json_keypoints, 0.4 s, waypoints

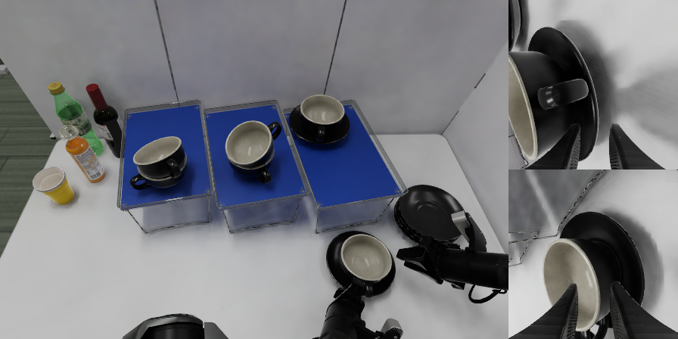R 264 -303 98, 43 55 -71, -33 -64 -69, 23. L 202 -182 45, 65 -37 -66, -58 32 -75, 21. Camera 1 8 732, 61 0 -79, 0 -100 0
{"right": {"points": [212.1, -368.8, 184.1, 271.3, -289.2, 113.3, 257.2, -316.8, 83.5]}, "left": {"points": [123.6, -137.7, 124.6, 189.9, -175.1, 29.6, 213.8, -188.6, 60.6]}}

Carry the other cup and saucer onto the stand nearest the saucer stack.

{"right": {"points": [165.3, -377.8, 120.2, 232.4, -294.7, 61.7, 215.8, -315.3, 28.7]}, "left": {"points": [123.7, -137.8, 124.6, 189.9, -175.1, 29.4, 214.4, -188.8, 61.1]}}
